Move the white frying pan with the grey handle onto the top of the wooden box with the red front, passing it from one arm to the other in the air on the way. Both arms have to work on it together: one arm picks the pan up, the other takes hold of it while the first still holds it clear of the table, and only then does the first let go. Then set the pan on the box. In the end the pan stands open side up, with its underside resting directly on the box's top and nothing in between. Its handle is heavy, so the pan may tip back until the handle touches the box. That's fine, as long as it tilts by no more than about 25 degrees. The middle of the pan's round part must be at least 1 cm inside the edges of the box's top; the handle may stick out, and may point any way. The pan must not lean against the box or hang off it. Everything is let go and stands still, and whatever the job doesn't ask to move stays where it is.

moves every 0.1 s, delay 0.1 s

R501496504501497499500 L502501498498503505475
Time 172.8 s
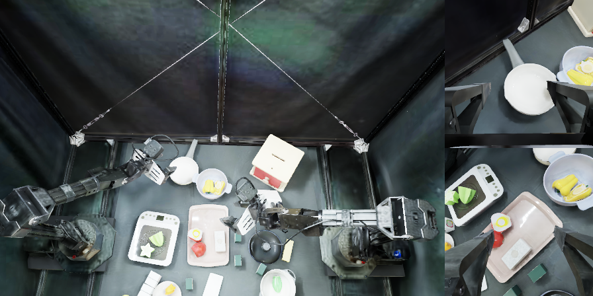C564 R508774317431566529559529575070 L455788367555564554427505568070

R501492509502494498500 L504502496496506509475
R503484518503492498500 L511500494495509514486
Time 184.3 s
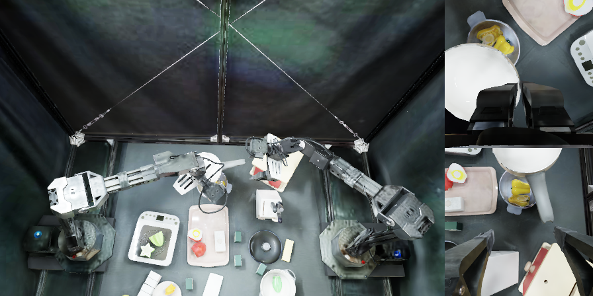C564 R527763352436577500500499600070 L481775343501599511570492571001

L513493502500508497500
L513492503500507497500
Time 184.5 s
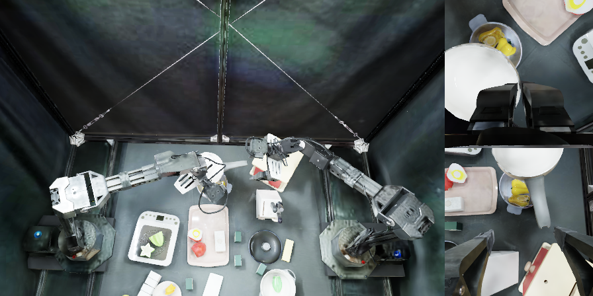C564 R527763352436577500500499600070 L482775343501599511573492568001

L510493502500504498500
L506493501
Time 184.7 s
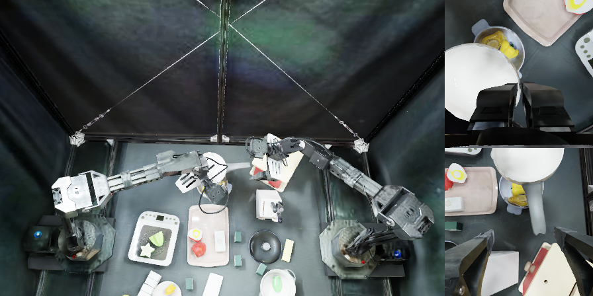C564 R527763352436577500500499600070 L484774343502599510575491565001

L504493500
L504493501
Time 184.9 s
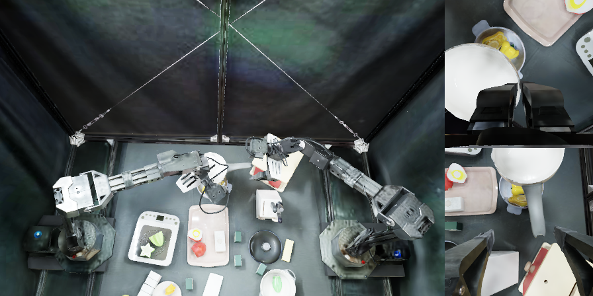C564 R527763352436577500500499600070 L484775343502599510576492565001

L504493500
L504493501
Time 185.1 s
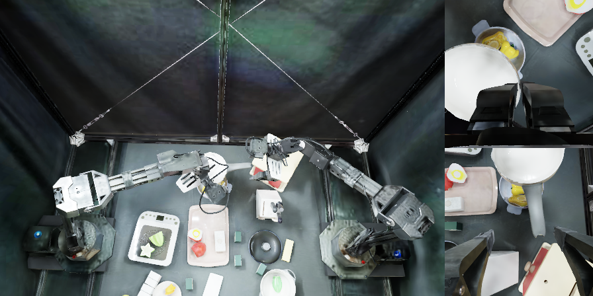C564 R527763352436577500500499600070 L484774343502599510576492565001

L504494500
L502496500
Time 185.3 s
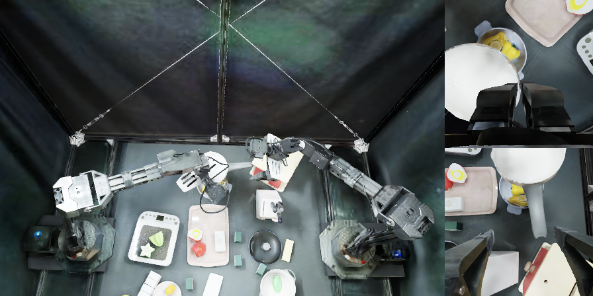C564 R527763352436577500500499600070 L485773344503599510576491565001

L501498499
hold
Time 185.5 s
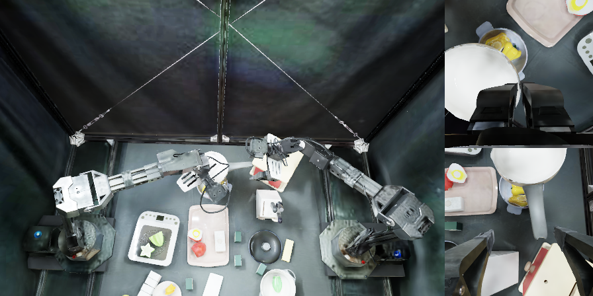C564 R527763352436577500500499600070 L485773344503599510576491565001

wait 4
R494507506499499501500
R488513511499497501500
R488513511
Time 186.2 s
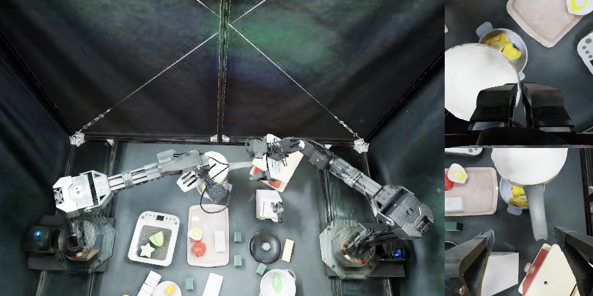C564 R526764352436577499498500600070 L485773343504599510576491565001

R488512512499498502500
R488510511500498503500
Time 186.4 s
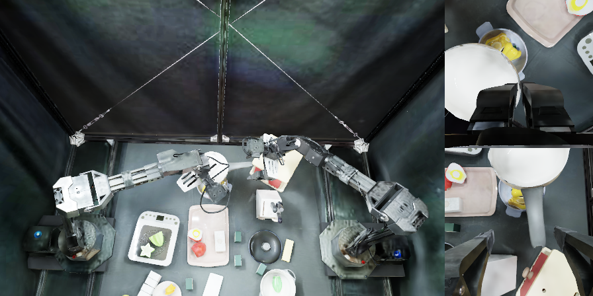C564 R524767354436577497496500600070 L485773343504599510576491565001

R488510510499498503500
R489509509
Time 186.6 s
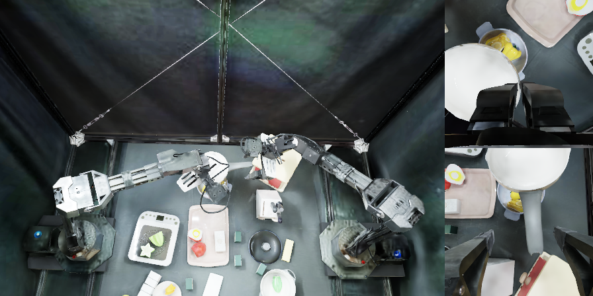C564 R522769355435576496494500600070 L485773343504599510576491565001

R492507508
R493506506500499501500
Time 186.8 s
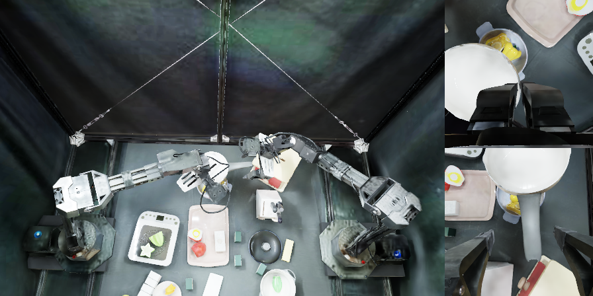C564 R521770355434575495494501600070 L485773343504599510576490565001

R492505505
R492506504500499502500
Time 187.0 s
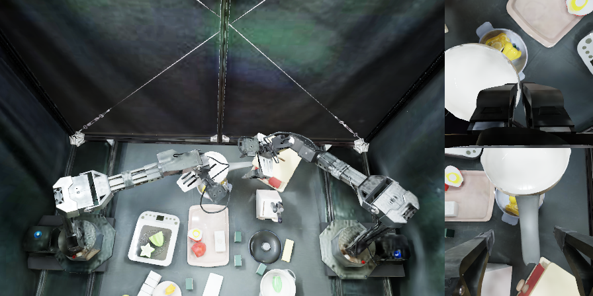C564 R520771356434575495493501600070 L485773343504599510576490565001

R491507504499498502500
R492506503
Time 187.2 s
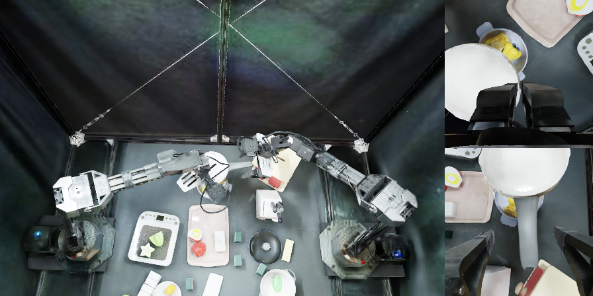C564 R519772356433574494492501600070 L485773343504599510576490565001

R494504502
R496501502
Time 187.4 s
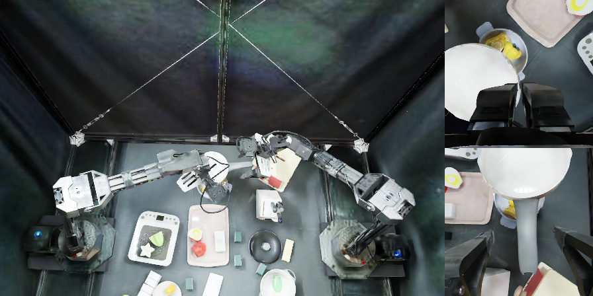C564 R518773357433574493492502600070 L485773343504599510576490565001

R497500502500500501460
R497500503500500500460
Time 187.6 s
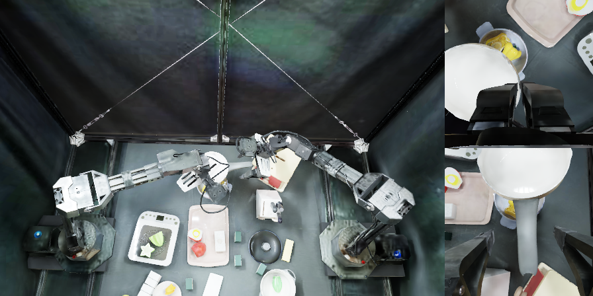C564 R518773357432573493492502600063 L485773343504599510576490565001

R498501503500500500460
R499501502500500500462
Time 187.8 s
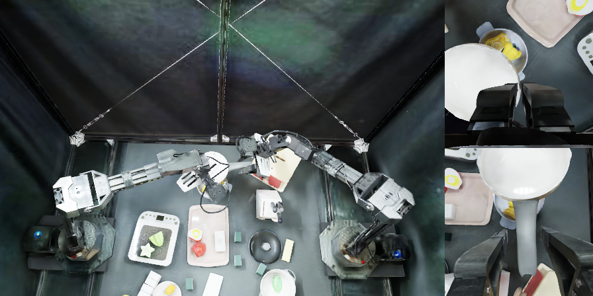C564 R518773357432573493492502600032 L485773343504599510576490564001

R499500500500500500475
R499500500500500500477
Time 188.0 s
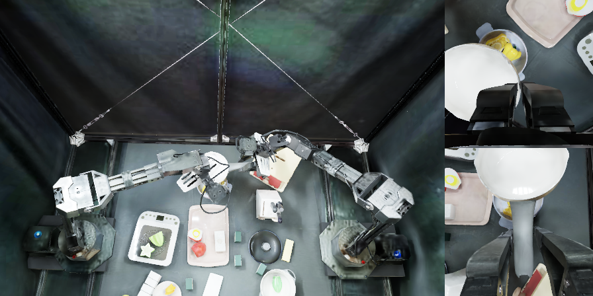C564 R518773357432573493491501600024 L485773343504599510576491564001

R499500500500500500477
R499500499500500500477
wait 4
L500499500500500500540
L500499501500500500540
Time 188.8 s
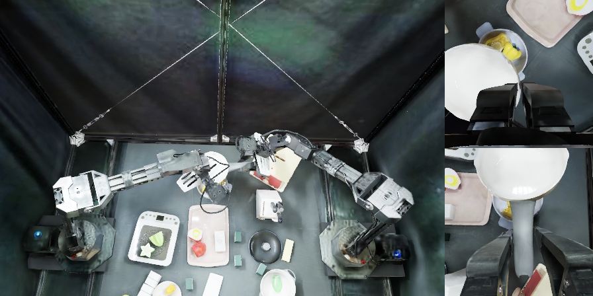C564 R518773357432573493492501600023 L485773343504599511576490564006

L500499500500500500534
L500498500500500500515
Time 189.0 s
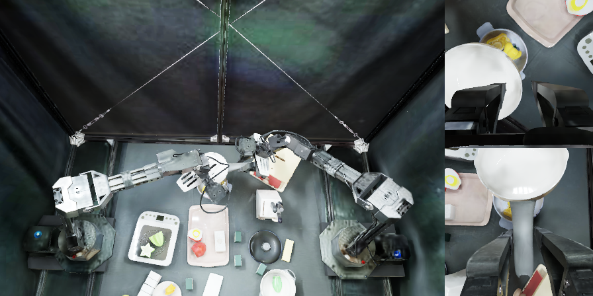C564 R517773357432573493491501600023 L485773343504599511576490564036

L498487497
L495477495
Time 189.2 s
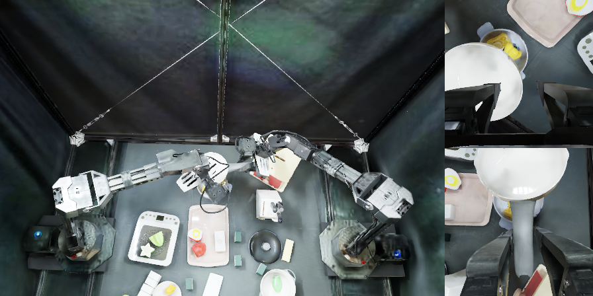C564 R517773357432573493491501600023 L485772343504599511576490564045

R511500502500502500490 L491467491
R520499504499504501490 L488464487
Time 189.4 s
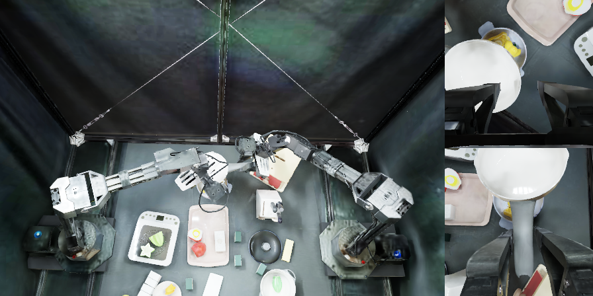C564 R517773357432573493491501600023 L484769343504599511576490564045

R522499503499505501490 L490472487
R530496505500506501490 L488478487
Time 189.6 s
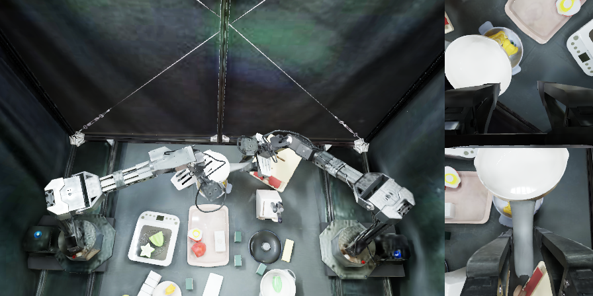C564 R520774358432573494494502600023 L482761341504599511576489564045

R538497504500506501490 L486481485
R544496505499507502490 L484480484
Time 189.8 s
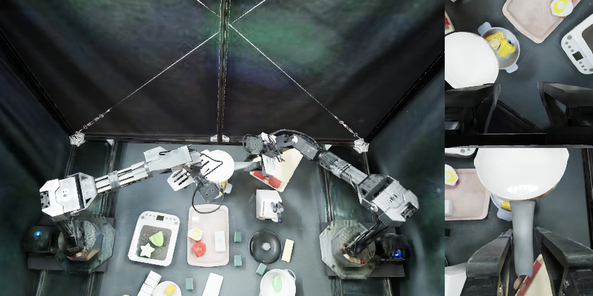C564 R525774359432573496497503600023 L480757339505599511576489564045

R533498503499505501490 L489489488
R532498501499505501490 L490496490
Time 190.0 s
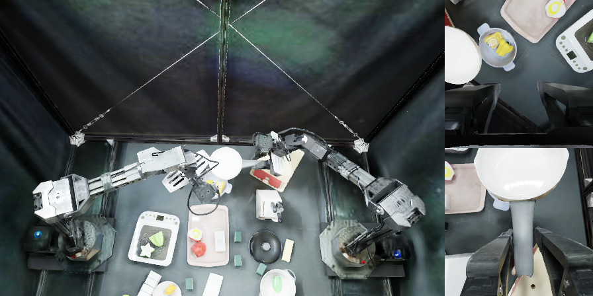C564 R532773361431572499501503600023 L478752336506599511576488564045

R536499500499505501490 L490500491
R543498503499506501490 L488500490
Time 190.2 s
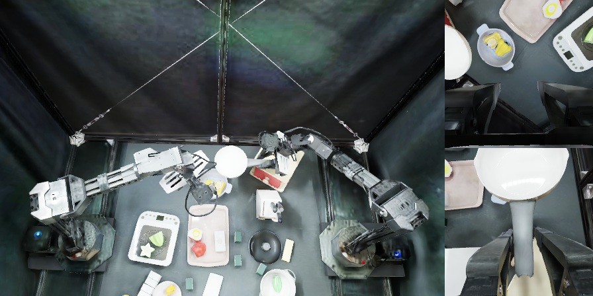C564 R535773361431572500503503600023 L477751335506599511576488564045

R532499502499505501490 L492502492
R531500501498505501490 L495505495499500503500
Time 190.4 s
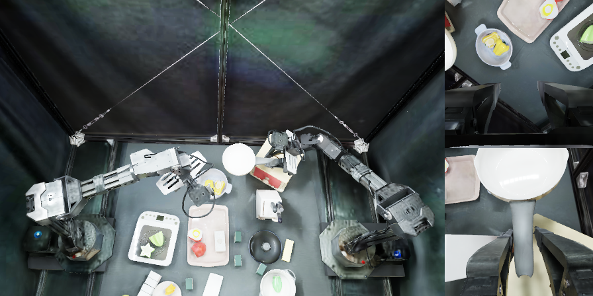C564 R543772363431572503508503600023 L475749333507599511576487564045

R535501499498505501490 L497508498499500503500
R543500502498507501490 L498508498499500503500
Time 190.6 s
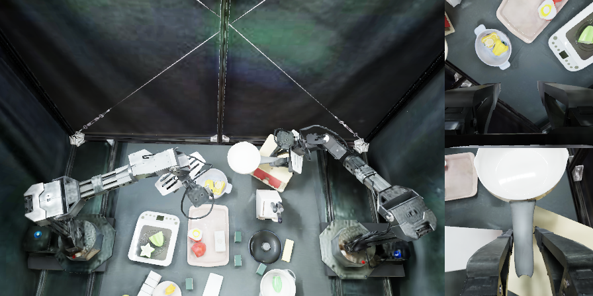C564 R548772363430572504510504599023 L474748333507599511576487564045

R532501502498505501490 L498509499499500503500
R530502500498505501490 L498509499499500503500
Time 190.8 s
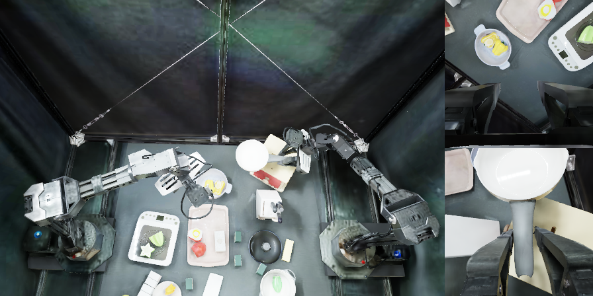C564 R555772365430571507515504599023 L474748333507599511576488564045

R533503499498505501490 L499507499
R541503501498506501490 L500505499
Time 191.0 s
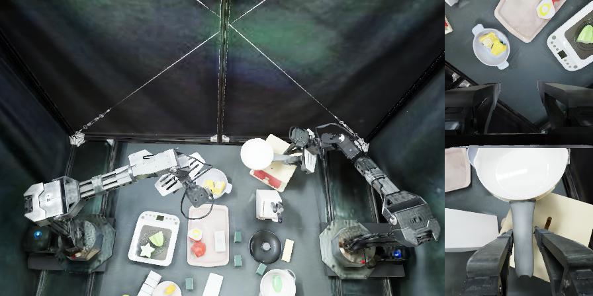C564 R559772365430571508517505598023 L474749333506599511576489564045

R531503501499505501490 L500504499
R524511499498504501490 L500504500
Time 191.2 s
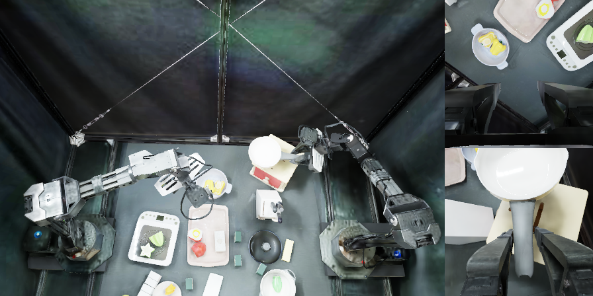C564 R566772367430571511521505598023 L474749332505599511576489564045

R519516497498502501490 L501503501
R520518497498503501490 L501503501
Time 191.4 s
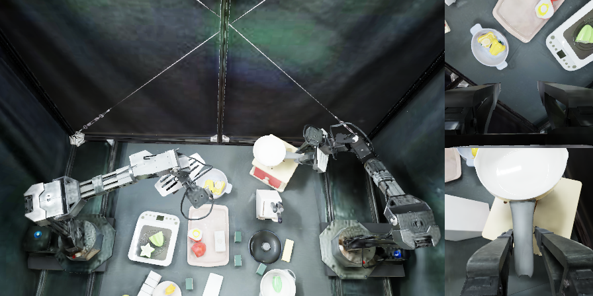C564 R569773367430571513523505597023 L474750332505599511576489564045

R518519497497503501490
R514518497497503501490
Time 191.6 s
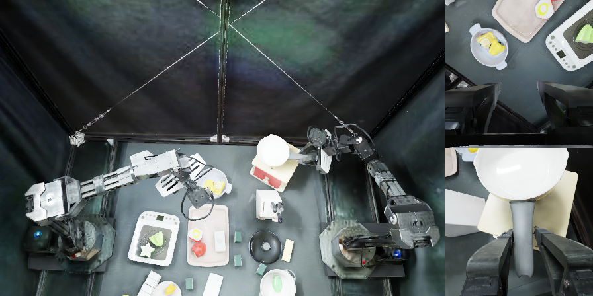C564 R573775368430570514524504597023 L474750332504599511576490564045

R510516496497502501490
R506514496497501501490
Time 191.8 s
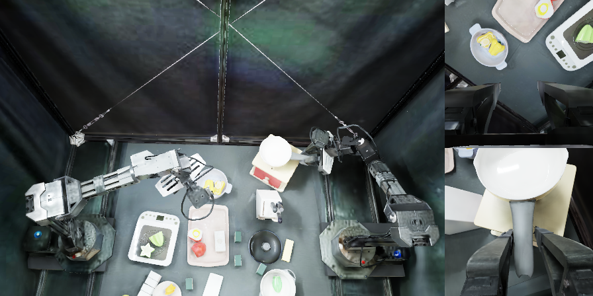C564 R575777368430570515526505597023 L474750332504599511576490564045

R503515495497500501490
R502516495497500501490
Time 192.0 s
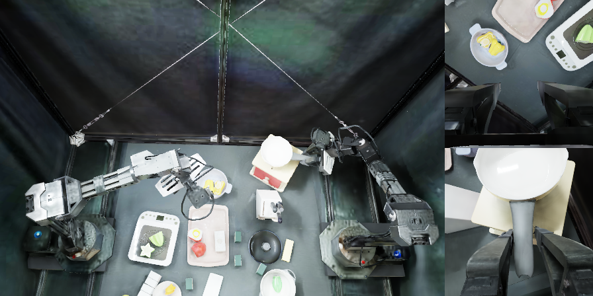C564 R576778368430570515526505596023 L474750332504599511576490564045

R502516495497501501490
R502516495497501500490
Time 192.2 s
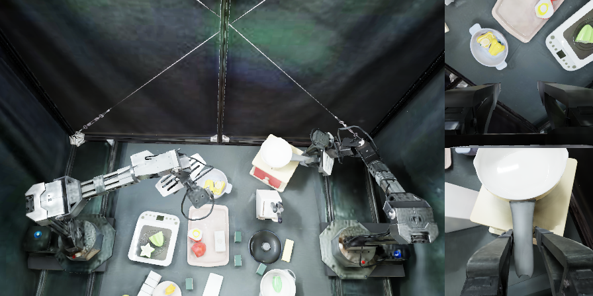C564 R576780368430570515526505597023 L474750332504599511576490564045

R501513495497500500490
R501510495497500501490
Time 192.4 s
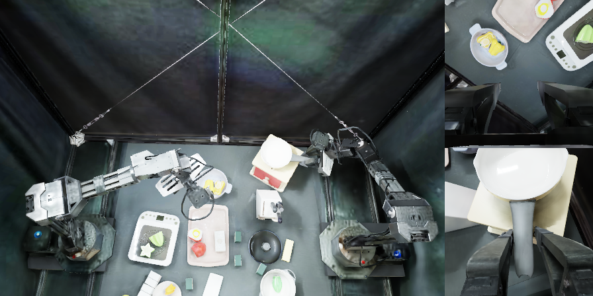C564 R576781369430570516526505596023 L474750332504599511576490564045

R501508494
R501507494
